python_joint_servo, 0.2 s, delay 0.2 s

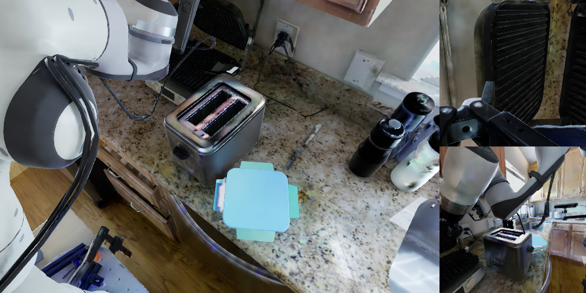R joints 11 19 12 -102 -86 160 3, 741 284 289, 85 0 -52, -52 -1 -85, 88. Camera 159 -279 790, 44 36 -82, 63 -78 0
arm.servo_j([0.185, 0.336, 0.203, -1.774, -1.507, 2.795, 0.056])
arm.gripper.move(0.088)

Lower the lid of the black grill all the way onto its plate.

arm.servo_j([0.203, 0.526, 0.212, -1.533, -1.438, 2.795, -0.055])
